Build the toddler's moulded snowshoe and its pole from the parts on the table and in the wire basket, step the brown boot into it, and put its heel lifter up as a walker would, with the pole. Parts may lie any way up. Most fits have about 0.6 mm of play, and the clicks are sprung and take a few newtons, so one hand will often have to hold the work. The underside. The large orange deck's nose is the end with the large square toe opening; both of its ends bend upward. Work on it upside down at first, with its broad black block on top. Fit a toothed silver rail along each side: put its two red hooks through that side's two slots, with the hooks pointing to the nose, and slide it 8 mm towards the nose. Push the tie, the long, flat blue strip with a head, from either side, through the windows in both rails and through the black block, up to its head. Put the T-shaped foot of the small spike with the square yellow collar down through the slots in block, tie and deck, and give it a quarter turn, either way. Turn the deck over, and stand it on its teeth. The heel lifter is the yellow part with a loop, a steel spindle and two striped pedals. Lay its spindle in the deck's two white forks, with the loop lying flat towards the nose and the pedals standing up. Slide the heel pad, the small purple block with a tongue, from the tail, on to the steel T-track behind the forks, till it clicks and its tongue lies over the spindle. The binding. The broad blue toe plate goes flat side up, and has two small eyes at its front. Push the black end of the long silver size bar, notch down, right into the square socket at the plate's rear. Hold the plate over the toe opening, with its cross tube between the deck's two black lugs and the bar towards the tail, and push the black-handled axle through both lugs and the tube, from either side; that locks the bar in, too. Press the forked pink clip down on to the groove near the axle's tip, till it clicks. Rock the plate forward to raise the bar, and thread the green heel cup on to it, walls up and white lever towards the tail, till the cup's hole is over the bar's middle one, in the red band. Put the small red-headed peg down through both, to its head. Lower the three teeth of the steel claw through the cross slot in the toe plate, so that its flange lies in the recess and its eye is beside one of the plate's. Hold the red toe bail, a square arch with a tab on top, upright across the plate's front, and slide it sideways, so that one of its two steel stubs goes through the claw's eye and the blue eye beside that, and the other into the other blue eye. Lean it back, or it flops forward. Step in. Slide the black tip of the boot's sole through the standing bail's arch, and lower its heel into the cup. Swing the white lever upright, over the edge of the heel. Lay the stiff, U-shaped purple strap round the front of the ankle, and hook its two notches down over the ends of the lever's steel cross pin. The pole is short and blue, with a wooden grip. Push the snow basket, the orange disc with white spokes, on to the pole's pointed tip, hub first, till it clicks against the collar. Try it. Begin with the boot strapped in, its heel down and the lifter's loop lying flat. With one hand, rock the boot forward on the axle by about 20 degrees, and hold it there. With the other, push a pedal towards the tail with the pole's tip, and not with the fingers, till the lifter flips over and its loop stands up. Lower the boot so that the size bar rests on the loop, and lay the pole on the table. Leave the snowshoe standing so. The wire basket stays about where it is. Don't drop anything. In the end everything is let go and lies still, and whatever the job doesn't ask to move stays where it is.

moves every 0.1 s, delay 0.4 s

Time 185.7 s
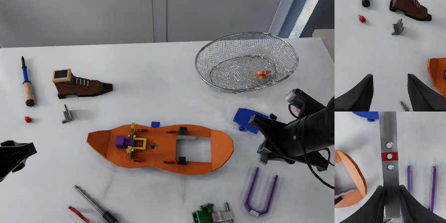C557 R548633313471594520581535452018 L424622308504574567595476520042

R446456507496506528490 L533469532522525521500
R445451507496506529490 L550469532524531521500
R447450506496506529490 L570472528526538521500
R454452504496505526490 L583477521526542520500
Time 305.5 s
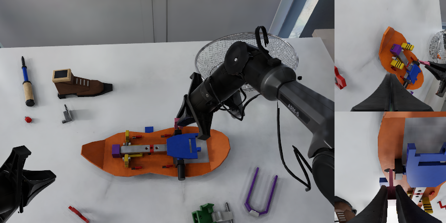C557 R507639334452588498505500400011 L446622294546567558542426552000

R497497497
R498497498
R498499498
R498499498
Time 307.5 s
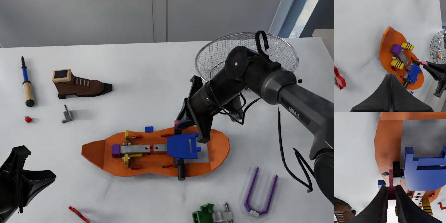C557 R507640333451587498504501400011 L446622294546567558542426552000

R500511501
R500512501
R501513501
R501513500
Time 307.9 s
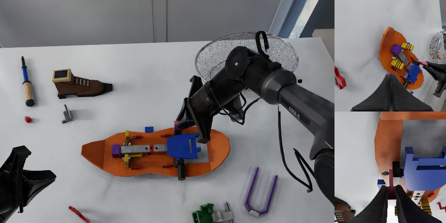C557 R507640333451587498505501400011 L446622294546567558542426552000

R501514499
R501515499
R501514499
R501515499
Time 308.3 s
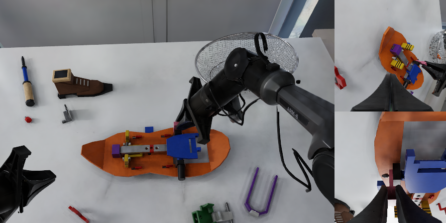C557 R507641333451587498506501400011 L446622294546567558542426552000

R501516499
R501516499
R501515499
R501515499
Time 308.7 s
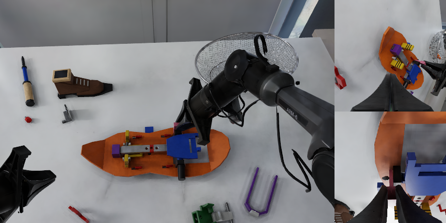C557 R507642333451587498506501400011 L446622294546567558542426552000

R501516498
R502517498
R501518499
R500500500500500500490
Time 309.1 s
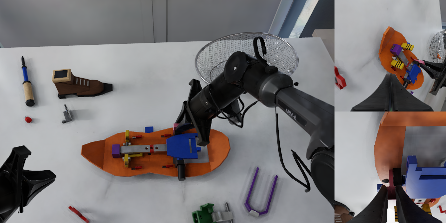C557 R507643333450587498506501400011 L446622294546567558542426552000

hold
R500502500
R500503500
R500503500
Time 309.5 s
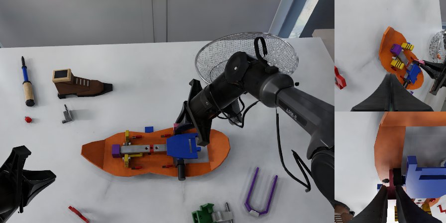C557 R507643333450586498506501400011 L446622294546567558542426552000

R500502500
R500503500
R500503500
R500502500
R500502500
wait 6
R500501500500500500514
R500501500500500500505
hold
hold
hold
hold
hold
R508488500
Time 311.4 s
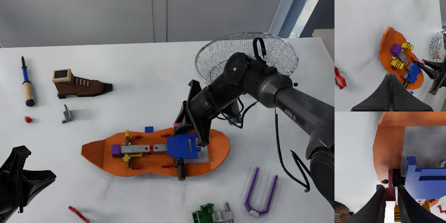C557 R507644333450587498506501400015 L446622294546567558542426552000

R515476500
R521464495502495499506
R524454491505489498506
R513462482512474495510
R501474474517462493507
R495486468520454492510
R492493464519451492507
